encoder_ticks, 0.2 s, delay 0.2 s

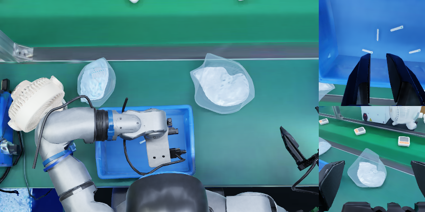R joints 13 -39 -89 -43 36 81 81, 161 -277 268, 88 38 -28, 38 -92 -5, 82. L joints -94 41 -91 -25 6 5 -75, 192 13 87, 0 -2 -100, -2 100 -2, 19. Camera 83 16 971, 19 -2 -98, -10 -99 0
2191,1602,1041,1553,2463,2967,2969,82,984,2517,1011,1759,2111,2103,1194,19

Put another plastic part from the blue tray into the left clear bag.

2191,1602,1041,1553,2463,2967,2969,82,1040,2477,950,1812,2188,2107,1241,19
